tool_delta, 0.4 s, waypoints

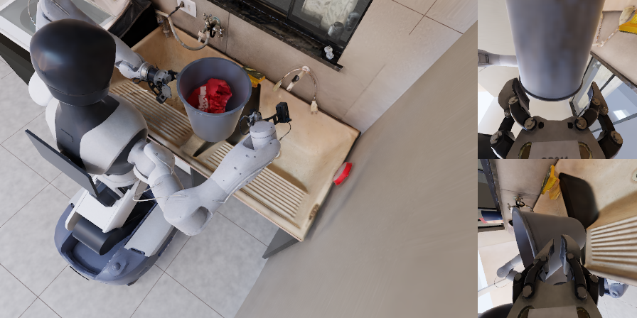R 149 838 607, -3 59 81, 34 77 -55, 10. L -152 924 798, 91 -1 -41, 41 11 91, 117. Camera 1353, 10 89 44, 99 -11 0

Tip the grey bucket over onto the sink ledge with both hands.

R498522540514491512490 L502495520504501504499
